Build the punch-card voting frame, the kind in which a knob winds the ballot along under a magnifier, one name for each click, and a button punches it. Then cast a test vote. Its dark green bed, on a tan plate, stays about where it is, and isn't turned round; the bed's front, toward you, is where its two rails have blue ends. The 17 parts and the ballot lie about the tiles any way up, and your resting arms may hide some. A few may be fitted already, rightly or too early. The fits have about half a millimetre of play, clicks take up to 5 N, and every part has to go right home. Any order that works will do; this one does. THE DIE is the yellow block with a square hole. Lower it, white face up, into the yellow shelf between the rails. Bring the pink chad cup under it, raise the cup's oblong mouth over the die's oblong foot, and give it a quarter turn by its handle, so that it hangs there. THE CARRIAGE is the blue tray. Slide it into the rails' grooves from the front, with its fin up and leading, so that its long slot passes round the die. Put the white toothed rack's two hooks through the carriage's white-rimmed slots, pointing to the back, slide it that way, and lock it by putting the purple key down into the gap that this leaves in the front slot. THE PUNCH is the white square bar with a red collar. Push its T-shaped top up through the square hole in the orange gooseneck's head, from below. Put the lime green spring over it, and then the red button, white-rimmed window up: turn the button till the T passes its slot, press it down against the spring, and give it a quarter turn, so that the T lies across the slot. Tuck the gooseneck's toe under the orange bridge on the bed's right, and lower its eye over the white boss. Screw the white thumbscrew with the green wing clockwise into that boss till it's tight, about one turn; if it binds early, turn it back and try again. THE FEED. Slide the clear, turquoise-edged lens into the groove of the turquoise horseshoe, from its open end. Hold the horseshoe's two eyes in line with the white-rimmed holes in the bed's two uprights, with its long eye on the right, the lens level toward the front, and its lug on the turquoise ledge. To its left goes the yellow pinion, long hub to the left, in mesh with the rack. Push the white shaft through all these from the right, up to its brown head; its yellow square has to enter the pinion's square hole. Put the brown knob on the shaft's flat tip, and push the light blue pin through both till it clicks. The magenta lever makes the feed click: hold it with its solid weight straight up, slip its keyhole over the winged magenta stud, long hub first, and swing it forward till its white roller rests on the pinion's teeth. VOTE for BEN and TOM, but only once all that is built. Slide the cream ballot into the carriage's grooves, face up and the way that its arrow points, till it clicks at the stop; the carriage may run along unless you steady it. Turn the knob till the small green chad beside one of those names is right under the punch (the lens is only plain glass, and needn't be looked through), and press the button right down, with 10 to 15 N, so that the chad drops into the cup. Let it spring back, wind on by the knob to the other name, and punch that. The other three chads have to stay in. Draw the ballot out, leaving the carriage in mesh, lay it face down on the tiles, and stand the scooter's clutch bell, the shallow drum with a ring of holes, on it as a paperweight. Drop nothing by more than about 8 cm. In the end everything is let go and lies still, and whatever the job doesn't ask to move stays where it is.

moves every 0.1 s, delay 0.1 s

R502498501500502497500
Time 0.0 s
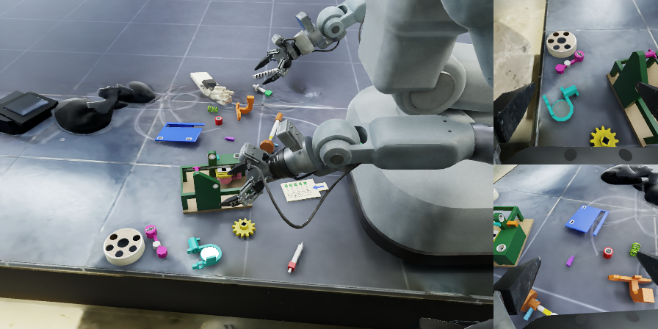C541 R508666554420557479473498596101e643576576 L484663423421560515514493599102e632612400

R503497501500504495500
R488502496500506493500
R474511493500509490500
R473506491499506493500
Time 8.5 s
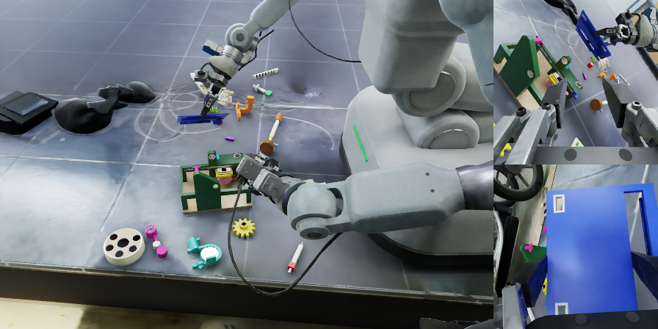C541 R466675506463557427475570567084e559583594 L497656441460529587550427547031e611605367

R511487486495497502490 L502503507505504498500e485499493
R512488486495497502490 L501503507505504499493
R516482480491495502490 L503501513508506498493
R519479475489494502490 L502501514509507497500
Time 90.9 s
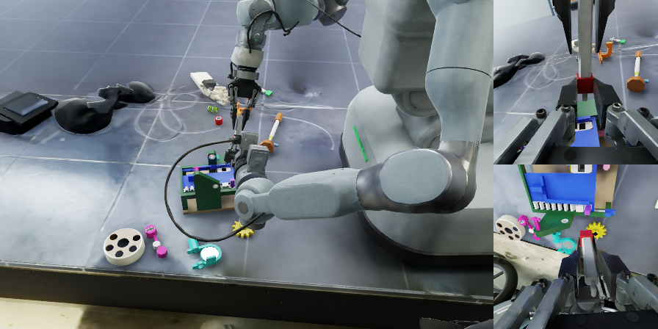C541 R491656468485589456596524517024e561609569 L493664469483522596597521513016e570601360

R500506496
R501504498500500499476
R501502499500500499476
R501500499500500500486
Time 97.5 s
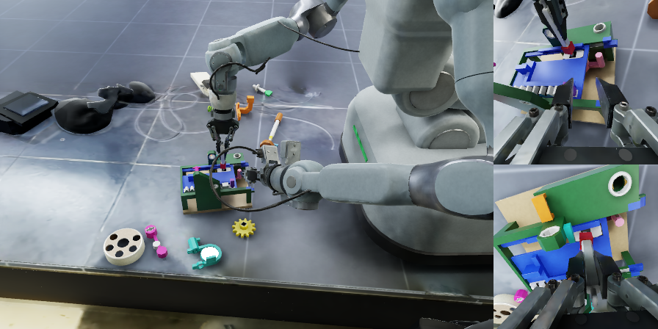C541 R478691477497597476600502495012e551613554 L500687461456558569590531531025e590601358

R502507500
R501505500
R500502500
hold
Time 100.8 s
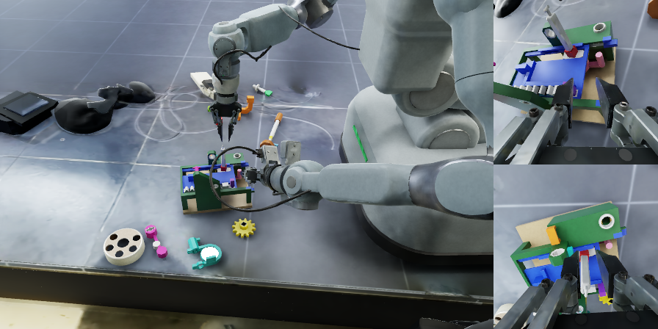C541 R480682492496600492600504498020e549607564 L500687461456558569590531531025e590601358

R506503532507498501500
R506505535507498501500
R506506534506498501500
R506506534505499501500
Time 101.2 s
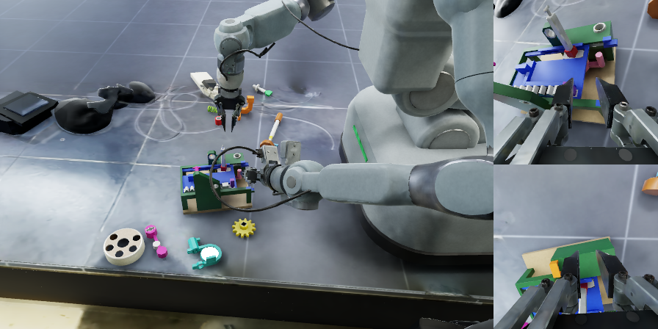C541 R482684506494600501600506501020e552604570 L500687461456558569590531531025e590601358

R506507533505499501500
R506507534505499501500
R506507534505499501500
R505507534506499501500
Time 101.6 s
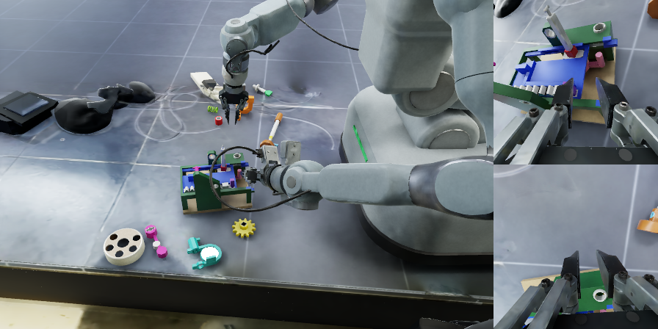C541 R484687520492599509600508502020e557601577 L500687461456558569590531531025e590601358

R505507533506499501495
R506508534505498501495e516498509
R507508534505498500500e517499508
R507508534505499500500
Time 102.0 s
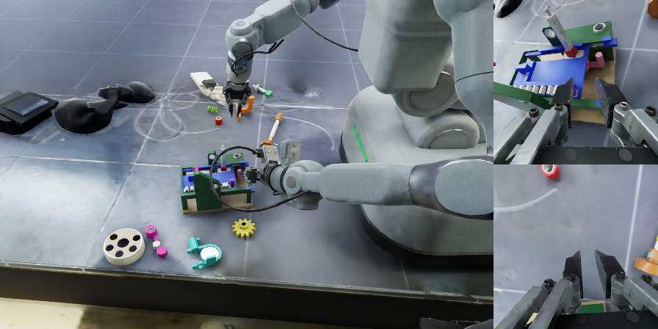C541 R487690536490598517599509506016e562599582 L500687461456558569590531531025e590601358

R504509535505499501500
R505510536506500501500
R506510536506500501500
R506510536507499501500
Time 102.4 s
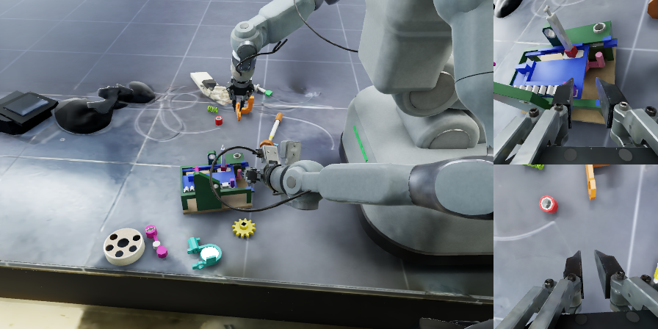C541 R488694550488596525599511508016e567597585 L500687461456558569590531531025e590601358

R506511536507499500500e514502502
R505512531507498500500e513505498
R506512526507499500500
R504510521506500501500
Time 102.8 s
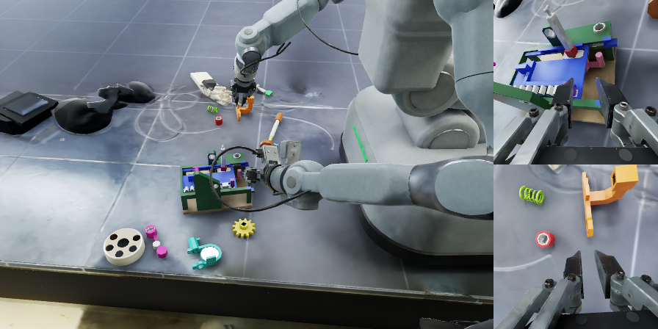C541 R489698562486593535599511511016e570597586 L500687461456558569590531531025e590601358

R503509518504500501500
R503508515504499500500
R503505511503499500500e508507495
R502505507502500500500e509510492
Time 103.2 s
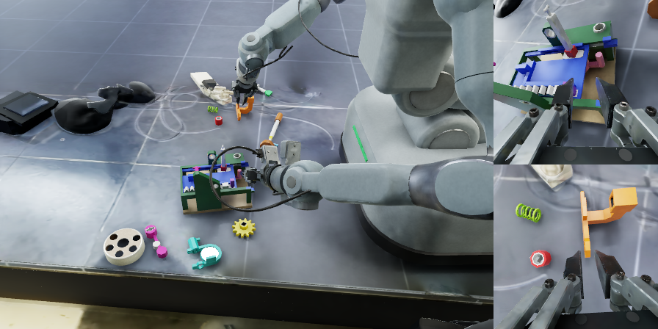C541 R490700567484591539598512513016e572598586 L500687461456558569590531531025e590601358

R502507505502501500500
R501506506
R501506506502500500500
R501506506
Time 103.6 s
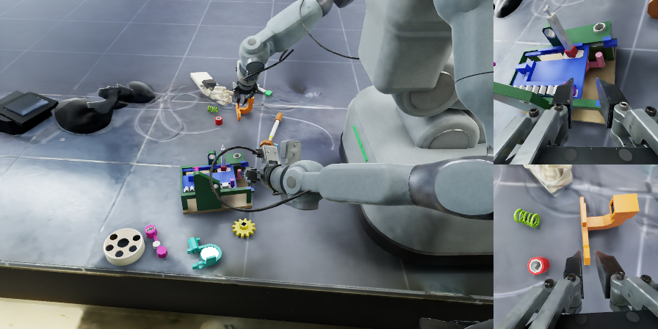C541 R490703570484589542598512513016e574601584 L500687461456558569590531531025e590601358

R500507505502499500500e506509491
R500504503e507509491
R504504499
hold
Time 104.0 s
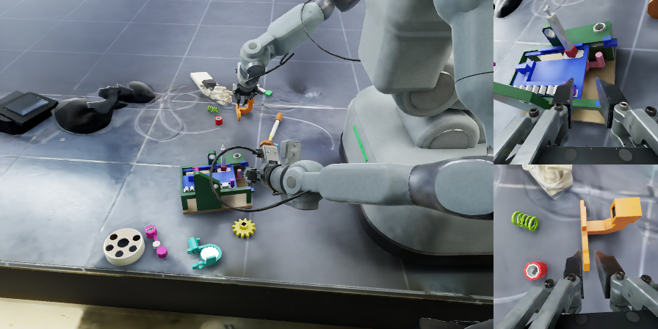C541 R490704571483589543598512514016e575602582 L500687461456558569590531531025e590601358

hold
hold
R499506503
R498511505499500501500
R498514507
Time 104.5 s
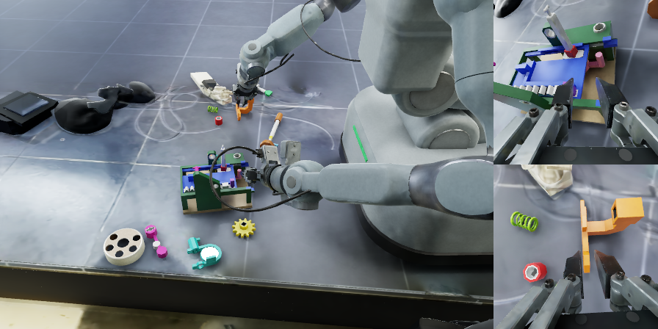C541 R489706571482589542598513514016e576603581 L500687461456558569590531531025e590601358

R499516509e505510489
R498516508e505511487
R500515507
R499510507
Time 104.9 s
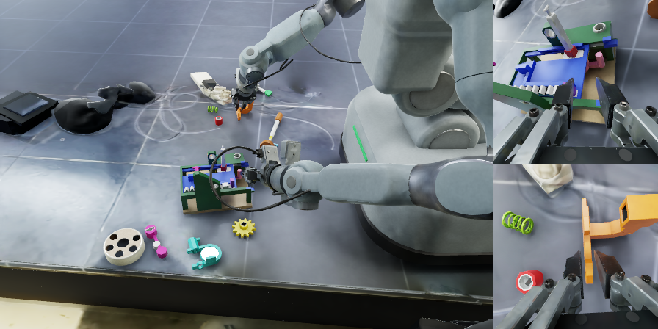C541 R488713575483589542598512514016e577606578 L500687461456558569590531531025e590601358

R499508505
R497507504
R498507504
R498506504e502506493
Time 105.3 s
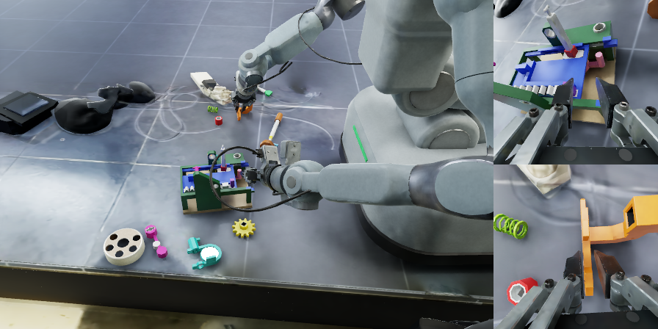C541 R488715576483589542598512514016e577607576 L500687461456558569590531531025e590601358

R498505503e503506493
R500506502
R500506503
R500503502500500500484
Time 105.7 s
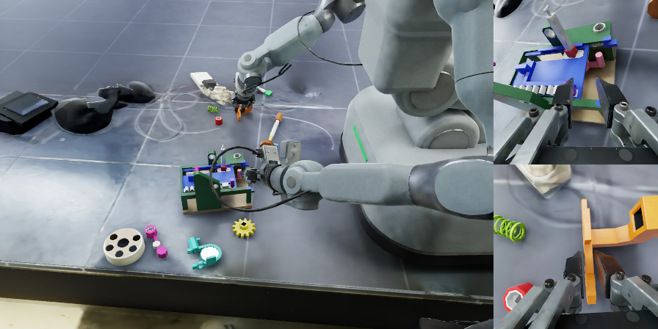C541 R488718577483589542598512514016e577609574 L500687461456558569590531531025e590601358

R499500501500500500484
R499500500500500500492
R499500500500500500493
R499499500500500500493
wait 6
R500488500 L502495496498502501500
R500476499 L504491492498505502500
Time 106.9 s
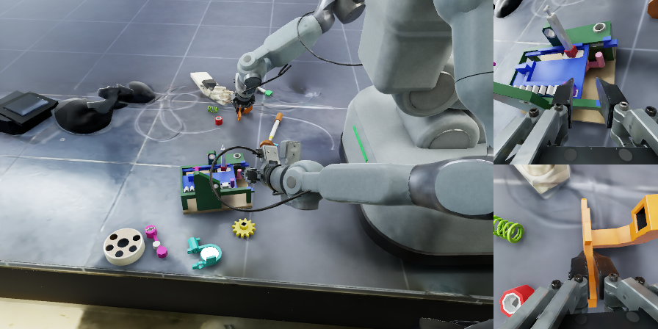C541 R488716577484589542598512514008e577608575 L500687460457558569590532530025e589600357

R498467498 L504487493497508503500
R498464495 L501486494496510503500
R498463495 L500483496497510504500
R498475496e507496505 L499488497498506503500
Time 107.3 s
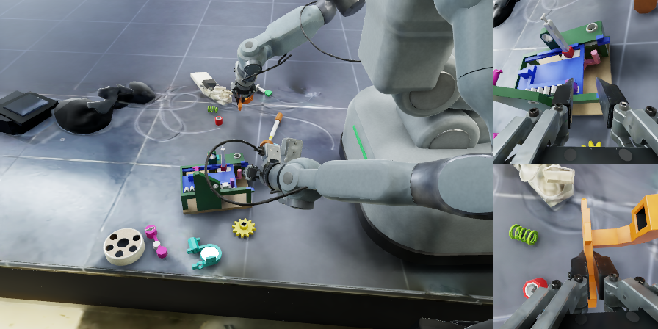C541 R488703576484589543598511514008e579604580 L501682456463560571591537517025e587595352

R499467494e507495506 L500483496497509503500
R503453490 L500473495496515504500
R497448491502496506493 L492463492495516506500
R496455491504493509493 L491460493495516507500
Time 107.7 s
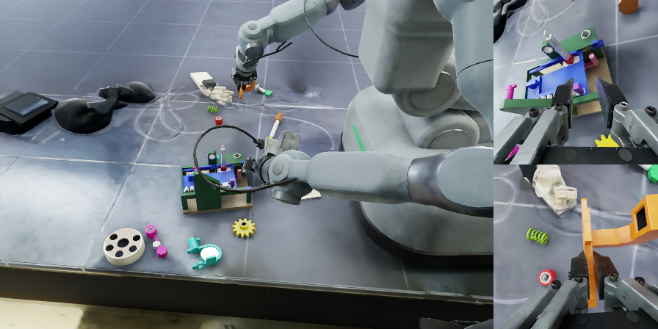C541 R488684574478587544597516517008e582599586 L501671453475563573591542495025e582589348

R503467489506490509493 L490457494495516507500
R501470489508488512493 L489457494494515507500
R503473488508487512493e528490506 L489457496495515507500
R504473488507487511493e531492503 L490458497495516506500
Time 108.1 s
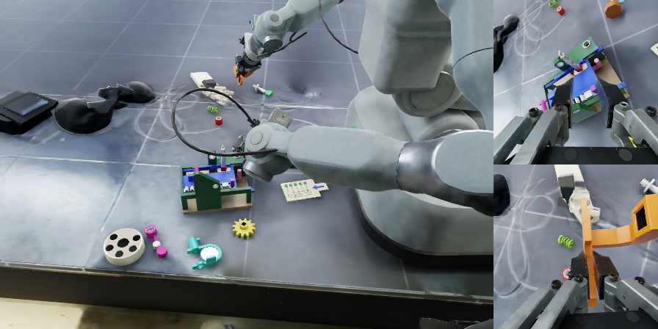C541 R488671571456576548589528536008e590592592 L498656449487568572583547471025e575583345

R504473489507487511493 L489462498495516506500
R503472490507487511493 L488465499495515507500
R504474489507487511493e530488503 L491473503495515507500
R504474488508487511493e534491498 L493479505495516506500
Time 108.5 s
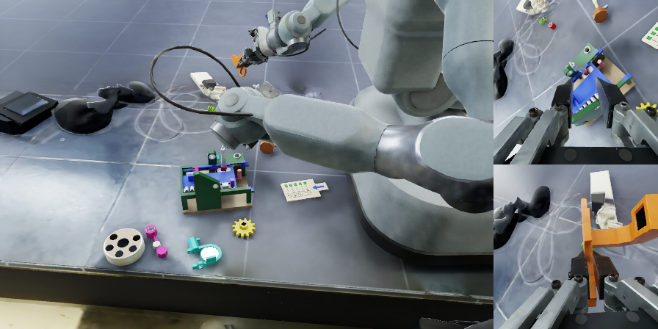C541 R489661567437562546576537554008e599587594 L494644448496572569572550452025e567582346

R506476489507488510493 L495491509495516506500e476510514
R504474489507487511493 L495500511495515506500e477512516
R503474489508486511493e528484500 L498507513496510504500
R505477488508486510493e533488495 L499511512497505502500
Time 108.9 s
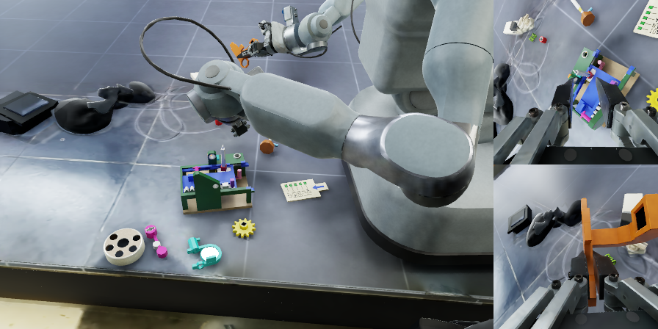C541 R490650562419545538556541572008e608580596 L492643452503577564556551435025e559585350

R506478491507488510493 L502509507499503500500
R504476491507488510493 L501503502
R504476489508487510493e521484499
R504478488509486510493e526488493
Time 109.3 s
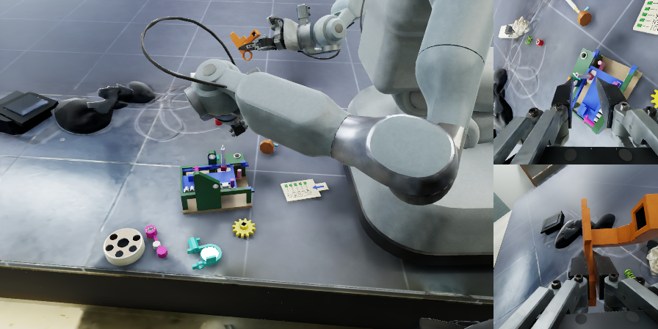C541 R491639557407528524534540585008e616573597 L493646454505578563554551433025e557586353

R506482492509487509493
R504480492509487510493
R503480490509487510493e515490496
R504482489509487509493e520494491
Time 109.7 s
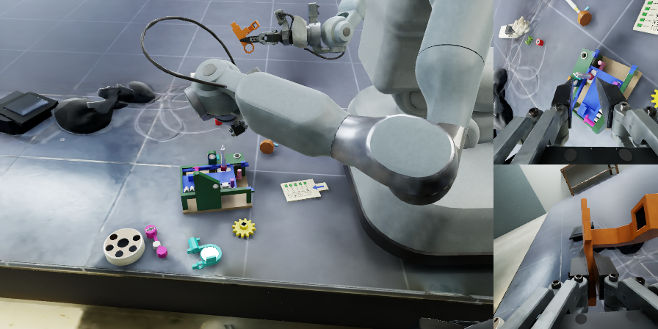C541 R493631552401511506509532594008e622568597 L493646454505578563554551433025e557586353

R505484492509488509493
R504483490510487510493
R504484488510486509493e516499490
R504485490510487509493e521503485
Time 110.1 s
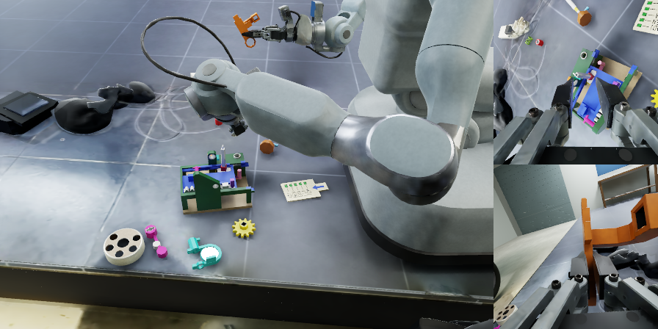C541 R495624546401497486486519597008e627566594 L493646454505578563554551433025e557586353

R503485491511488509493
R503487491510488508493
R502492495506493505493e515509485
R502494497506495505493e513511485
